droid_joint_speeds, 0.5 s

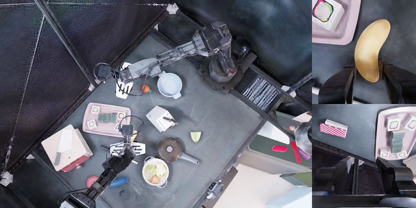R joints -30 14 -7 -12 63 36, 270 -49 171, 32 19 -93, -49 87 1, 46. L joints 9 7 38 31 27 -60, 100 103 21, 28 -31 -91, -74 -67 0, 30. Camera -121 151 1301, 19 -21 -96, -75 -66 -1

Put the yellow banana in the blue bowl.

[0.00, 0.00, 0.00, 0.00, 0.00, 0.00, 0.21, 0.03, -0.15, -0.09, -0.21, 0.17, 0.27, 0.82]
